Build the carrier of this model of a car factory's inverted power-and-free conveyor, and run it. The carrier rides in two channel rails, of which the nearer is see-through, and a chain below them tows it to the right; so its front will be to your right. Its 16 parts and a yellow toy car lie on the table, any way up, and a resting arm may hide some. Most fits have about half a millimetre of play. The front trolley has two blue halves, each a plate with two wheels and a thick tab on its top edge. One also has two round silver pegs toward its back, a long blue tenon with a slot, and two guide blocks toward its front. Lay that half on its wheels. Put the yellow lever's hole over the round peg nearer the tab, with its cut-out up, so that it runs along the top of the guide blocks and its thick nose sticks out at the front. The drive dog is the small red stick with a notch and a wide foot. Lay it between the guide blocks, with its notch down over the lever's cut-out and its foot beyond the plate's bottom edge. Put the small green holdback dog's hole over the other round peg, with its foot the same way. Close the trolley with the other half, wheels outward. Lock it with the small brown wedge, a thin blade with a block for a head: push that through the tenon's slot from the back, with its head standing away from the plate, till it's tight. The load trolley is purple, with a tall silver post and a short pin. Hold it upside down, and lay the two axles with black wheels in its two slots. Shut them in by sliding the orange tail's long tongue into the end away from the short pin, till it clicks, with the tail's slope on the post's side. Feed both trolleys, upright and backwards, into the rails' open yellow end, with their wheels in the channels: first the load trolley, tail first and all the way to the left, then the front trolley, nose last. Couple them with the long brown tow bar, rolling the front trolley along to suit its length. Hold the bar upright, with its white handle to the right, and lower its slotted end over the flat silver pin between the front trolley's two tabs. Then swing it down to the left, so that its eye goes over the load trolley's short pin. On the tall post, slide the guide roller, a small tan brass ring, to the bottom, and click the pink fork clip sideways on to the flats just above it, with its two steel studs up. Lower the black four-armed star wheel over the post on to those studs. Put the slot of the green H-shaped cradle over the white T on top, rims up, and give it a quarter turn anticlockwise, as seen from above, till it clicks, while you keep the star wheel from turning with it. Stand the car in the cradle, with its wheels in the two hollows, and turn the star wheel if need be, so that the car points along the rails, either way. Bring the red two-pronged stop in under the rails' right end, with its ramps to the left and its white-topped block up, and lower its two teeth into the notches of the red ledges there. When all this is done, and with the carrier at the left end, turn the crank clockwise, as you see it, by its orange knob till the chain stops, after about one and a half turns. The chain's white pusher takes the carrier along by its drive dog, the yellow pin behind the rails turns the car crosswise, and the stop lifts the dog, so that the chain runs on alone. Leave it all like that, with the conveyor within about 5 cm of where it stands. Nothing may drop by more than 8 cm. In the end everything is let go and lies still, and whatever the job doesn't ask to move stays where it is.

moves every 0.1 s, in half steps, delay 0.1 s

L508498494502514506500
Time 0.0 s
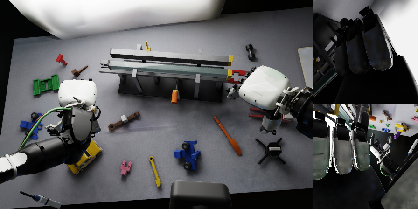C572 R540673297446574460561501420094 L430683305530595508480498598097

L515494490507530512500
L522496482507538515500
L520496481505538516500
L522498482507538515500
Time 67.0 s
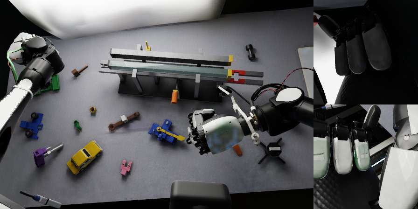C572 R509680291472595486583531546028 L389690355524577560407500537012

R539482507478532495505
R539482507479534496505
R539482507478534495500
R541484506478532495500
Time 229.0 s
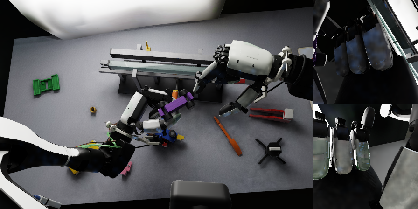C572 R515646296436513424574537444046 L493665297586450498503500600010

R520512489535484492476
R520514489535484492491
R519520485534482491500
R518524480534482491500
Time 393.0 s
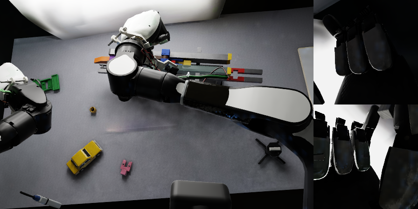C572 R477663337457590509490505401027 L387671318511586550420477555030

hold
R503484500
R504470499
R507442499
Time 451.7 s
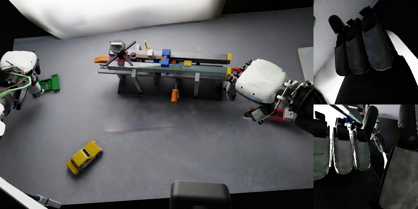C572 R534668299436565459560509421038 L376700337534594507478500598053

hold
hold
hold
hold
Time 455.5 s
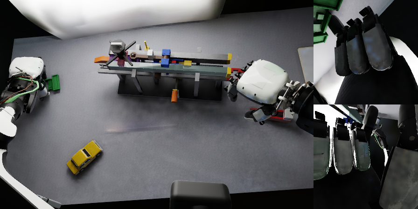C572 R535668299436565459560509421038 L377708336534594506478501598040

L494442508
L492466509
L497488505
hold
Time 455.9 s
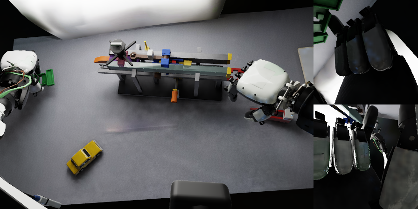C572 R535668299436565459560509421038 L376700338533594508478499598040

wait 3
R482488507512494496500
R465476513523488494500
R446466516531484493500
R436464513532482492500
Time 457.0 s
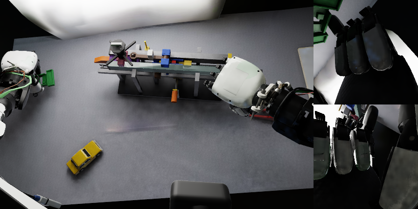C572 R520659305456587478577524440038 L378699337532595505478503597040

R439476511528484487500 L540432517493496495490
R444480507524484488500 L540426517497496490490
R453484505521486491500 L533434512497498490490
R454486507520488489482 L536438509499500486490
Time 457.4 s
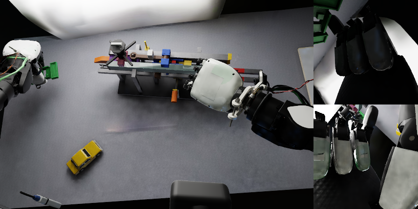C572 R512656307465593488583525451038 L385688341536593503477506597040

R454486509521488488482 L542440507497504484490
R455488505520488489488 L538446508499506486490
R454488507520488489500 L538446508502508483490
R455488511523490487500 L542444507504512479490
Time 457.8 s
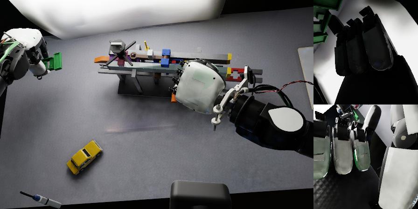C572 R506654310474597500589524460021 L393678343544590499483509598040

R458488511521492488500 L542448507504510476490
R452492508521490488500 L542448507505512475490
R449494510523488487500 L541448506506520479490
R457498507518490488500 L536456507506514479490
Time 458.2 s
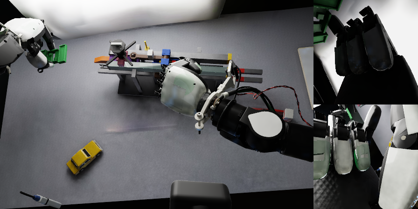C572 R498652312483597515593521469021 L403668344557582495497507600040

R453500505518492488500 L538458505507518484490
R446498510524492485500 L543456506509526485490
R454500507520492489500 L538466505507520487490
R447500505521492488500 L538468505508522488490
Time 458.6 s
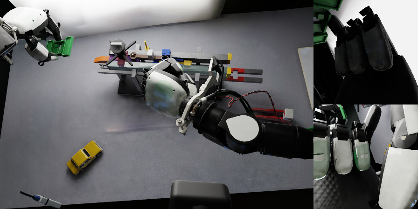C572 R490651314490595529596517477021 L411659346564576492511501599040

R442500511527492483500 L548462505510532490490
R432502514530494480500 L558458507511536491490
R424506511529494482500 L556462506512538496490
R419510509530496483500 L554468503512540498490
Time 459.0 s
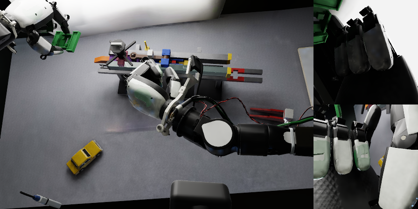C572 R481650319502587549598508482021 L419652346563576483535493594040

R421512510532498482500 L551470502510540500490
R419516509532500482500 L548474502511538504490
R419518509530502483500 L548476502511538507490
R421520508529504482500 L548480499509538508490
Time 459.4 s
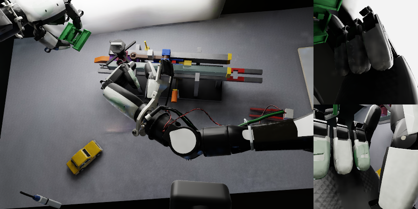C572 R469650323513572568598500482021 L428647346554580473559487580040

R424522508529508482500 L547482501509540508490
R428524507529512482500 L544486497509540508490
R430524506529514482500 L544488497509538508490
R431526504526516481500 L543492496509538511490
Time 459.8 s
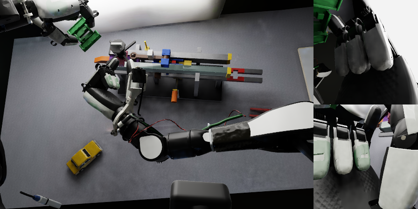C572 R458653326528552581596491473021 L436645346541585467579486560040

R436524503525516483500 L542496494509538511490
R441524504525520483500 L541498493508538509490
R446522503523522481500 L539500494506538511490
R452522501520524481500 L538504492506540511490
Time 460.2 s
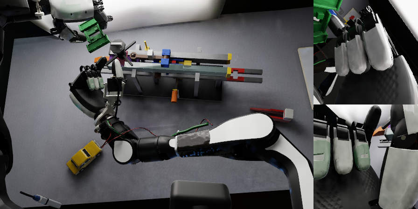C572 R448657329547530583588484456021 L444644345523591465594489533040

R456520500520526481500 L539504491506540511490
R465516495517526483500 L538508490503538510490
R472512491514522486500 L534510491504532507490
R477506488512516490500 L525510493502524506490
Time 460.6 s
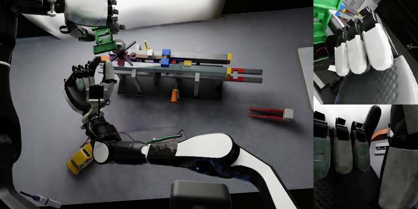C572 R444659330561516577579480442021 L450645343510593465599493511040

R484502490506508495500 L518510493499520506490
R491502492 L512512493498516504490
R495500494 L511512494498514504490
L511510494498512504490
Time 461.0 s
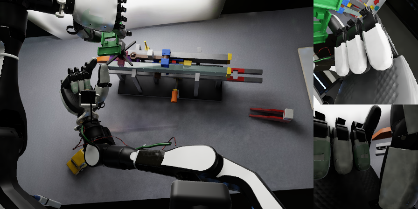C572 R442659329564513576577480439021 L452647342504593465600496500040

L511510494500512503490
L512512496501512504490
L507508496500508503490
L503504497
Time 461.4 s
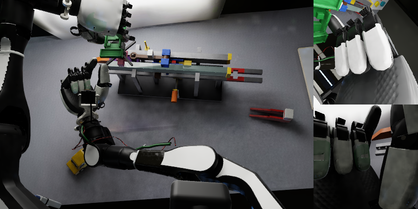C572 R442659329564513575576480438021 L454648341499594465600498492040

hold
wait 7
R509508511
R517516517
R519518520
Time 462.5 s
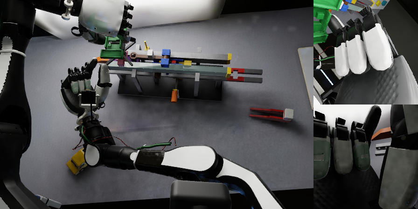C572 R442660330564512576577480439021 L454648341499594465600498492040

R521518519
R514510514
R510508510
R509508508
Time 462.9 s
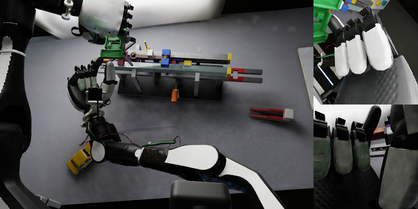C572 R445662332564512575576480438021 L454648341499594465600498492040

R509508508
R508508509
R508508509
R508508509
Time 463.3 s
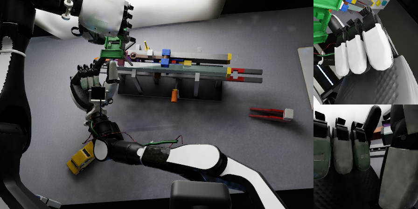C572 R447664333564512575576480438021 L454648341499594465600498492040

R505506506500502500479
R504504505500502500479
R501500502500500500489
hold
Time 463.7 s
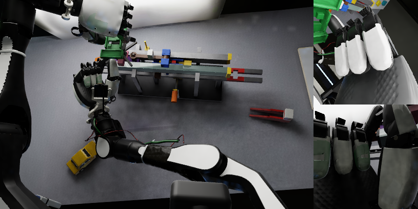C572 R448664335565512575575480437006 L454648341499594465600498492040

hold
hold
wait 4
R499500496498492501496 L504502502500502503490
R499500493498484501496 L505502503500504503490
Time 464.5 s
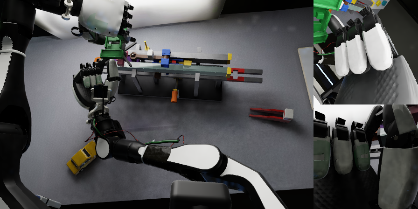C572 R448664334564513576576480439006 L454649341499593465600498492040

R501502494500486500496 L505502503
R504502499500494500496
hold
hold
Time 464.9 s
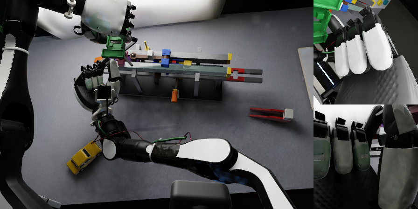C572 R448664334560512579580480443006 L455649342497593464600499490040

hold
hold
L498504501
L500508500
L500510500
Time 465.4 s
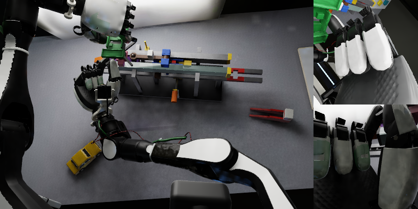C572 R448664334560512579580480443006 L455650342497593464600500490040

L500510500
L498512501
L498512501
L497514500
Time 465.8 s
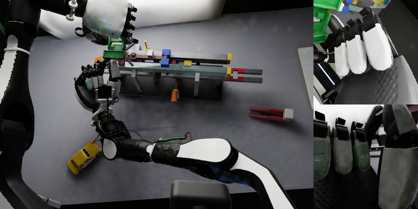C572 R449664334560513579580481443006 L455651342498593464599498490040

L497514500
L497510500
L497506500
L496506501
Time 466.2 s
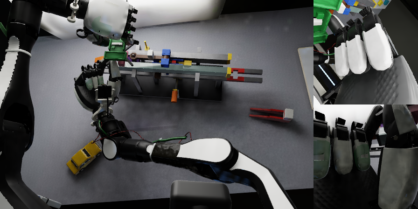C572 R449664334560513579580480443006 L455652342498593464599498490040

L496506501
L494506499
L496506498
L500500500500500500490
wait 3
L497504500500486500490
L496506498498474501490
L496504501501466502490
L496502501503462503490
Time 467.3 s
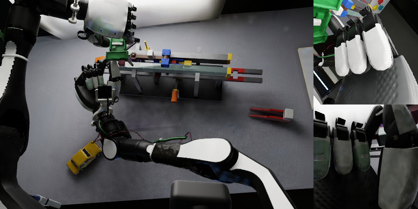C572 R449664334560512579580481443006 L456652342504593464600497505040

L494502499501460502490
L496502498503462500490
L496502498501462502490
L496502498501462502490
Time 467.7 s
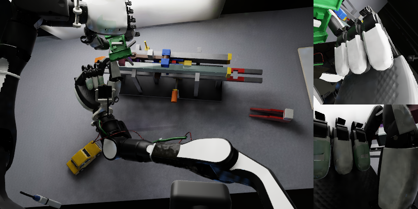C572 R449664334560512579580480443006 L455652342514593466595498533040

L496502498503462503490
L496502498503462503490
L496502498503464503490
L496502498501464502490
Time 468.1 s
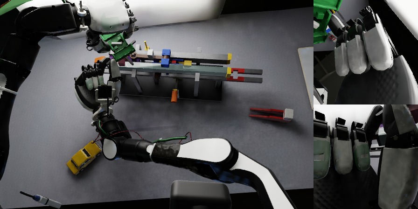C572 R449664334560513579580480443006 L455652342522593471582498557040

L495504497501464502490
L496504495503466503490
L496504495501468504490
L496504493500472503490
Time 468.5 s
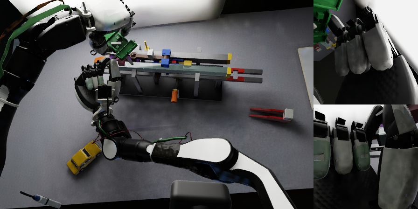C572 R449664334560512579580480443006 L455652343529593478564498577040

L496504493500474503490
L498504494500474503490
L499504493498476504490
L502506493498476504490
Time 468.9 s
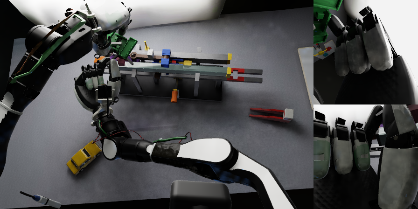C572 R449664334560512579580480443006 L454652342533593484548498588040

L502506493497474503490
L499506493497472503490
L499506493497470503490
L499506493498466504490
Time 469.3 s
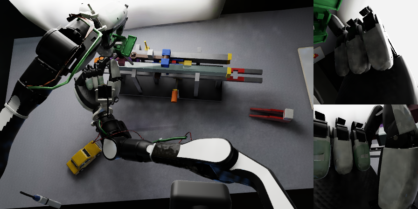C572 R449664334560512579580480443006 L454652342536593491528498596040

L499504493498464504490
L501504494495464504490
L499504496497482503490
L496502498498502501490
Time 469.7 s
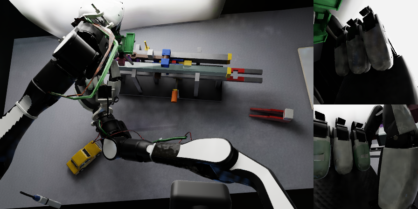C572 R449664334560513579580481443006 L454652342535594498509499600040

hold
L499502498
L499502498
L499502498
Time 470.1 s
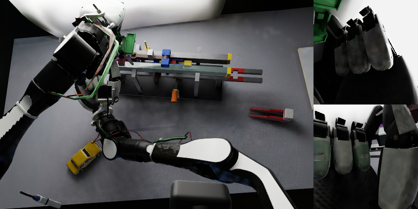C572 R449664334560513579580481443006 L454652342535593498511498599040

L499502498
L497502497
L497502497
hold
R500500500500500500519 L499502498497498500521
R500500500500500500519 L499502498497498500521
R500500500500500500513 L499502498497498500518
R507498502502502499509 L500498500502500499511
R508498504502502499506 L504496502502502499508
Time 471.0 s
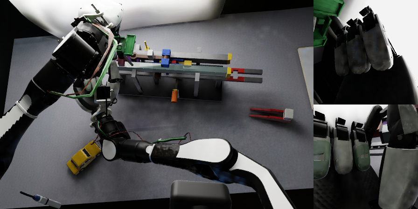C572 R447665333558513580581480444015 L453653341535594496509500600050

R507498505500502500505 L504498502502502499506
R505498503500502500505 L501498502500500500505
R504498502500502500505 L500498500500500500505
R501498502502500499505
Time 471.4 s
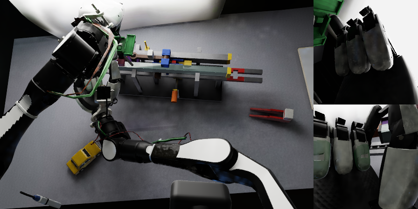C572 R448665333559513580580480444016 L453653341535594497509500600052

R494504489 L503486500
R488508479501502502500 L504474499
R483512470 L503466500
R476514468 L503470500
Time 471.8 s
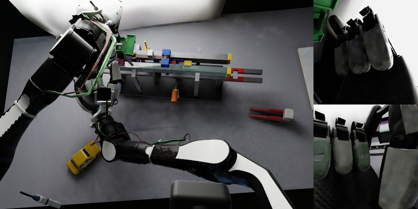C572 R447665331560512579579481442016 L453649341535594497510500600052

R479512471 L503474500
R484510477 L502480499
R489508483 L503482500
R491506486 L503486500
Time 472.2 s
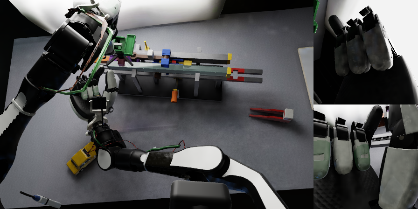C572 R444668327560513579580480443016 L453644341535593497509500600053

R491506486 L501486502
R491506486 L500486500
R490506485 L500486500
R494504489 L502492499
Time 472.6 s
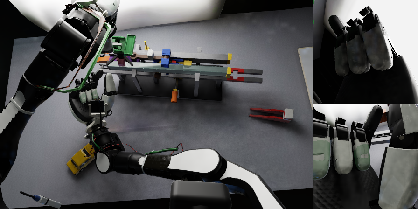C572 R443668325560513579580480443016 L453642341535594497509500600053

R495502494 L501496502
hold
hold
hold
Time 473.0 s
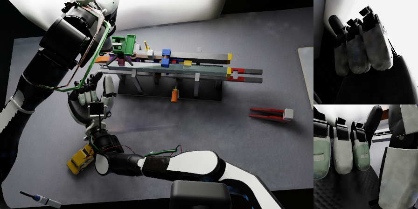C572 R443669325560513579580481443016 L453642341535593497509500600053

hold
R507492515498500501500 L502520499500504500500
R513486528497500503500 L503536497500508500500
R516484536 L501542494498508501500
R518480535500500503500 L496534495
R513486526 L497522497501502502500
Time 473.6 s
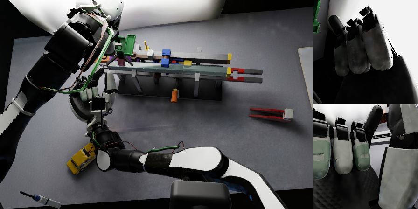C572 R445667329559515579580480443016 L454648341535593495514500599053

R510492518 L499518498
R507494515 L499518498
R507494515 L497518497
R506492513 L496516498
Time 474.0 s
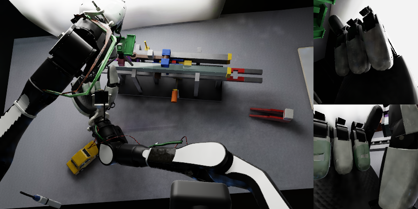C572 R446666331559515579580481444016 L455651341535594495514500599053

R507494512 L496512498
R504494512 L496512498
R504494512 L499514498
R503494510 L499512498
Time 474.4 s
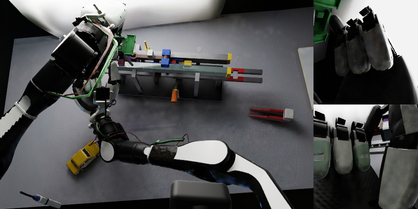C572 R447665333559515579580481444016 L454653341535594495514500599053

R504496507500500503482 L499506498500500500460
R501498504498500501482 L499502498500500500460
R500498503500500500489 L499502498500500500460
L496504498500500500463
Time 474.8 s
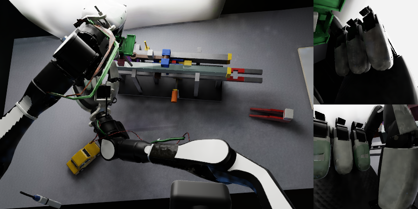C572 R448665334559516579580481443006 L455653341535594495514500599041

L496504498500500500463
L497502500498500501463
hold
hold
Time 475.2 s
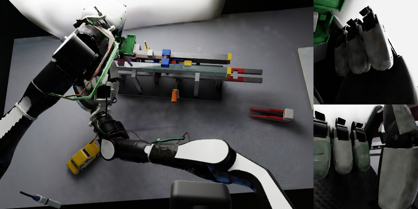C572 R447665334559516579580481444006 L455653341535594496515499599041

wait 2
L500502497500494500490
L502502499500488500490
L502502499498486501490
L500502497497486503490
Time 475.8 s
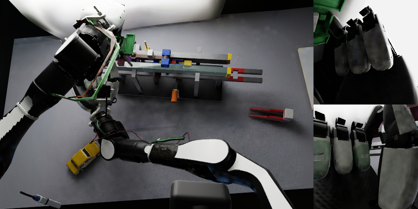C572 R447665334559516579580481444006 L454653341535594498508499600041

L502502499498486501490
L502502499500486500490
L502502499500492500490
hold
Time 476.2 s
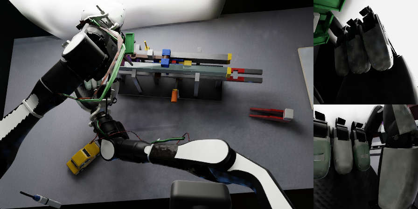C572 R448665334560516579580482443006 L454653341535594501500499600041

hold
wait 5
L499500498500504500490
L496498501499508498490
L498498501499510498490
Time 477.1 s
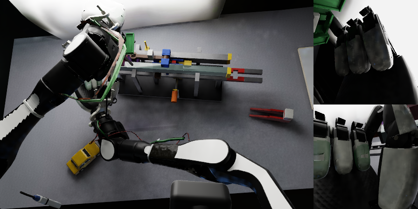C572 R448665334560516579580482443006 L455653341534594500503500600041

L498498501500510497490
L498498501502508499490
hold
hold
